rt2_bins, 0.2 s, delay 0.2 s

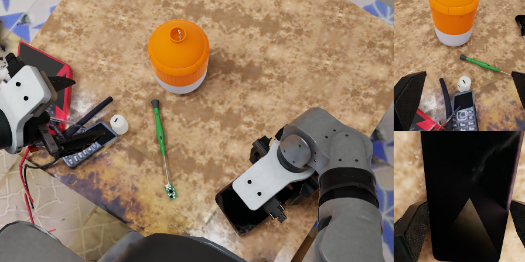R 260 7 13, -19 5 -98, 28 96 -1, 73. L 168 270 132, 76 -35 -55, -38 -92 5, 82. Camera 83 22 754, 23 16 -96, 58 -81 0

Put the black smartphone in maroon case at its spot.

0 128 128 128 128 128 128 155 128 128 128 128 128 128 0
